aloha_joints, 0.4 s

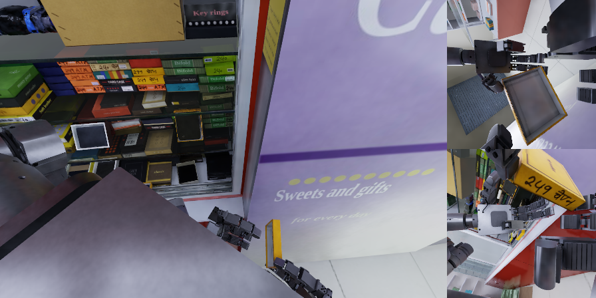R joints -125 111 -142 109 138 70 126, 245 -1 189, 25 96 14, 13 -18 98, 91, tips -58 -42 148, -96 -160 147, -55 -152 142, -6 -90 63. L joints -70 -92 -48 120 34 -86 50, 268 91 214, 39 -92 1, 3 1 -100, 121, tips -61 51 146, -92 187 128, -70 213 122, -11 105 32. Torso joints 235. Base. Head 34 49. Camera 49 36 879, 54 37 -75, 57 -82 0
[-1.224, -1.614, -0.842, 2.098, 0.594, -1.494, 0.873, 0.94, -0.061, 0.051, 0.146, -0.092, 0.187, 0.128, -0.070, 0.213, 0.122, -0.011, 0.105, 0.032, -2.177, 1.931, -2.479, 1.899, 2.417, 1.221, 2.206, 0.73, -0.058, -0.042, 0.148, -0.096, -0.160, 0.147, -0.055, -0.152, 0.142, -0.006, -0.090, 0.063, 0.235, 0.000, 0.000, 0.000, 0.599, 0.852]

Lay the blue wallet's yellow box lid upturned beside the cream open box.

[-1.170, -1.654, -0.917, 2.091, 0.552, -1.477, 0.809, 0.96, -0.060, 0.051, 0.145, -0.091, 0.187, 0.128, -0.069, 0.212, 0.123, -0.011, 0.105, 0.032, -2.177, 1.931, -2.479, 1.899, 2.417, 1.221, 2.206, 0.71, -0.058, -0.042, 0.149, -0.096, -0.160, 0.147, -0.055, -0.152, 0.142, -0.006, -0.090, 0.064, 0.235, 0.000, 0.000, 0.001, 0.597, 0.851]
